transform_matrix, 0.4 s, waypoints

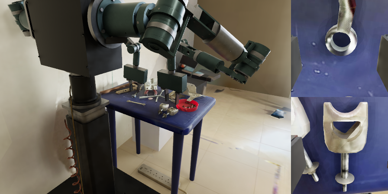R 369 -230 84, 11 -1 -99, -12 -99 0, 56. L 444 87 53, 4 14 -99, 12 -98 -13, 49. Camera -451 -650 488, 75 54 -39, 58 -81 0
right matrix: 0.986 -0.124 0.109 0.369 -0.123 -0.992 -0.014 -0.230 0.110 0.000 -0.994 0.084; gripper: 0.056
left matrix: 0.992 0.122 0.042 0.444 0.115 -0.984 0.137 0.087 0.058 -0.131 -0.990 0.053; gripper: 0.049

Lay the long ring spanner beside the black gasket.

right matrix: 0.986 -0.124 0.109 0.370 -0.123 -0.992 -0.014 -0.230 0.110 0.001 -0.994 0.084
left matrix: 0.991 0.124 0.041 0.445 0.117 -0.983 0.138 0.091 0.058 -0.132 -0.990 0.018
